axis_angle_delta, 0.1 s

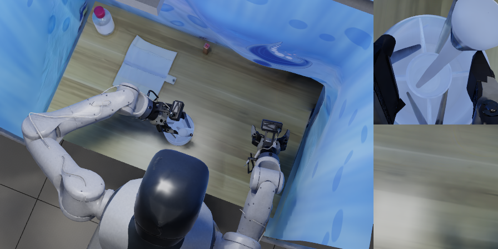R 456 -231 214, 81 15 -57, 18 -98 1, 121. L 357 89 154, 2 -79 -62, -99 -10 9, 49. Camera 48 -66 2041, 17 7 -98, 36 -93 0

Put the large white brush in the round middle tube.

left position: 0.2 0.2 2.4; rotation: -0.51 -0.86 -0.02 0.2
